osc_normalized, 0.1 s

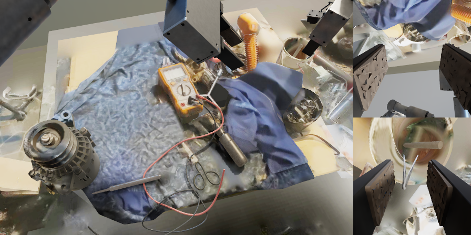R 598 -292 117, 8 5 -100, 61 -80 1, 30. L 512 -10 264, -21 -64 -74, 95 -32 1, 50. Camera 196 187 647, 47 -13 -87, -26 -97 0

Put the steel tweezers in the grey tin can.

[-0.004, 0.001, 0.023, 0.000, 0.000, 0.000, 0.24, 0.000, 0.000, 0.000, 0.000, 0.000, 0.000, -0.29]
